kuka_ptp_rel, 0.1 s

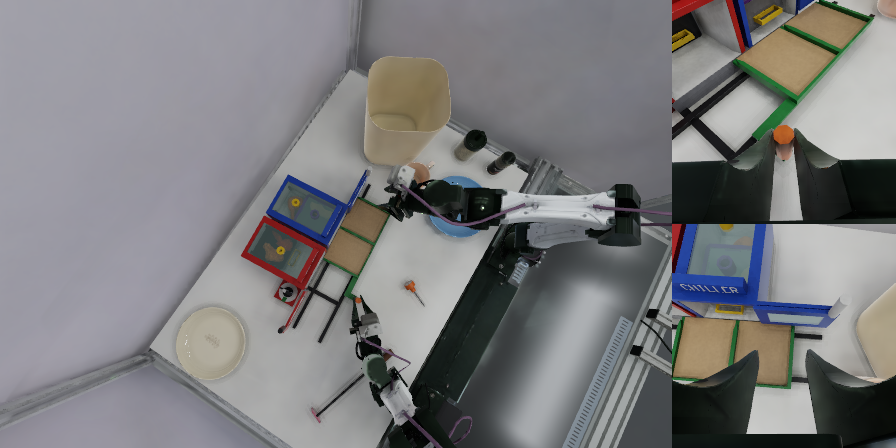R joints 24 86 61 -4 12 7, 416 -157 187, 87 15 -47, 17 -99 0, 43. L joints -22 103 17 77 23 3, 325 105 63, 70 -70 -16, -70 -71 1, 16. Camera 405 95 986, 10 -15 -98, -84 -54 0

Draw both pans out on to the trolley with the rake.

R: PTP_REL {A1 1.76, A2 -0.61, A3 -1.30, A4 0.55, A5 0.00, A6 -0.10}
R: GRIP(44.4)
L: PTP_REL {A1 1.78, A2 0.01, A3 -0.54, A4 0.57, A5 1.99, A6 0.34}
L: GRIP(9.2)
